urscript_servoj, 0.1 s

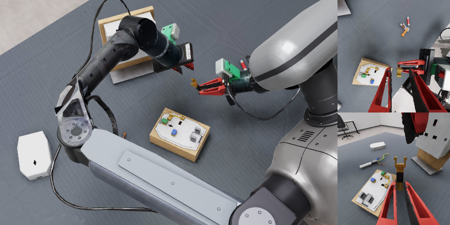R joints 2 139 -35 -100 -64 71, 362 -25 158, 66 65 -37, 69 -73 -4, 11. L joints -43 160 -82 -20 64 -31, 411 -6 225, -20 -49 -85, -61 -62 50, 29. Camera -28 461 1132, 36 -33 -87, -68 -73 0
servoj([0.0400, 2.4212, -0.6050, -1.7479, -1.1201, 1.2336]) # right
rq_move(227) # right
servoj([-0.7437, 2.7940, -1.4371, -0.3423, 1.1168, -0.5475]) # left
rq_move(181) # left

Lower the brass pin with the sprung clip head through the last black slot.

servoj([0.0396, 2.4214, -0.6050, -1.7488, -1.1199, 1.2336]) # right
rq_move(255) # right
servoj([-0.7272, 2.7834, -1.4094, -0.3193, 1.1094, -0.5658]) # left
rq_move(179) # left
